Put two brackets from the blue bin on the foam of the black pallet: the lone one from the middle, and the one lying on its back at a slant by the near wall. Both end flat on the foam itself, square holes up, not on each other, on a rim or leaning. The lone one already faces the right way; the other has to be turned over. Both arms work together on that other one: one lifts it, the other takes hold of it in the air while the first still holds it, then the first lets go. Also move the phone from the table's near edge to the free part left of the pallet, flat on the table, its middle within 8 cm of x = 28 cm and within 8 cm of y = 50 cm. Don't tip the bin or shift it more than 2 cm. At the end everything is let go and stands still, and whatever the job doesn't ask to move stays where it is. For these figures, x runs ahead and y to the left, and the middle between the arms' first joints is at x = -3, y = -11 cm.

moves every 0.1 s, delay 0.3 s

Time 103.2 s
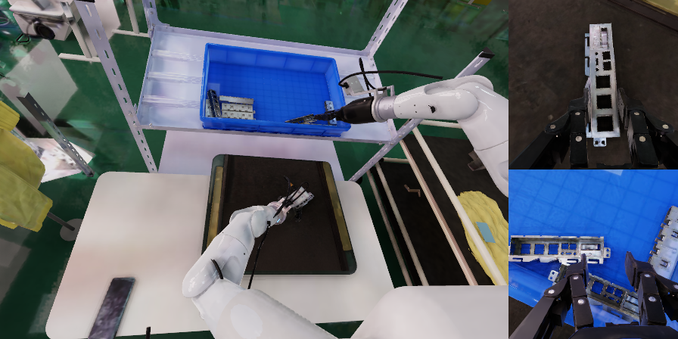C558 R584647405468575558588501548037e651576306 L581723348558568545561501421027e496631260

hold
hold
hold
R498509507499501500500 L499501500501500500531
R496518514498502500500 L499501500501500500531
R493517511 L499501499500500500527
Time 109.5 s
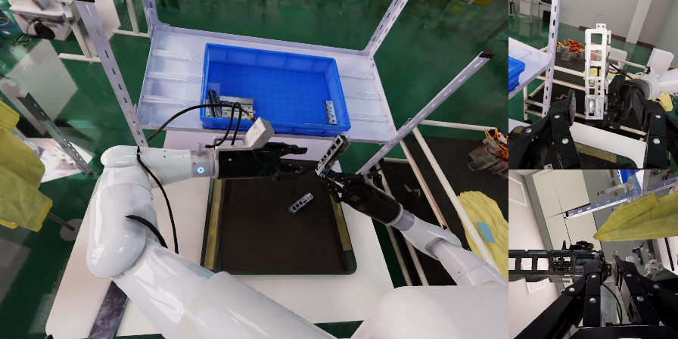C558 R566634336410483540474594480009e670632248 L555617333597507521522478405056e467595267

R499500495498500504492 L507498500
R500499495499500504492 L507498500e498495501
R500499496499500503492 L507498501e499494501
R499499495499500503492 L507499500
R499499496 L505499500
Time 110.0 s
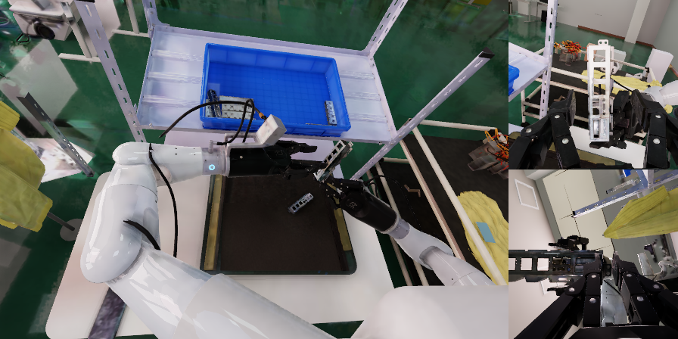C558 R565635332412477541465591476009e666635244 L561614334598507521522478405056e465594266

R500499498 L502501499
L500502499
L500502499
L500502499
hold
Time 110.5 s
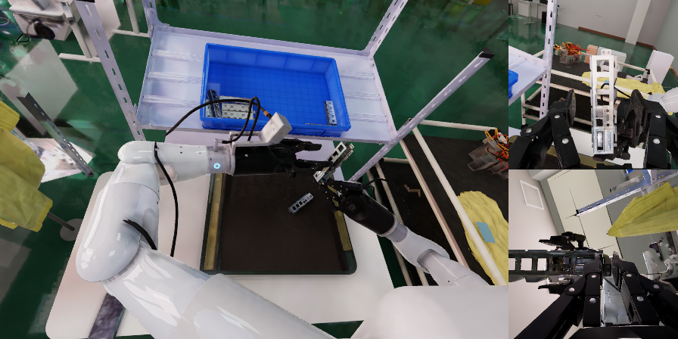C558 R565635330412475542463589475009e664636244 L563613334598507521522478405056e465593265

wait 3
L506504500500500499500
L511507500500500498500
L514509499500500497500
L509505499
L507502499
L507500501
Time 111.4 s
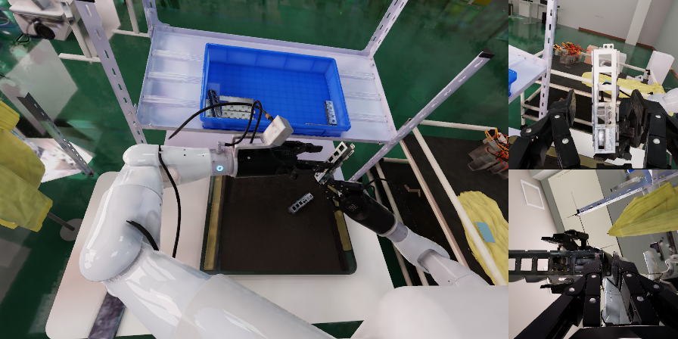C558 R565635330413475542463589475009e664636244 L565615334598507521522478405056e465594265

L509501501
L509501501
L509501500
L508501500
L505500500501500500460
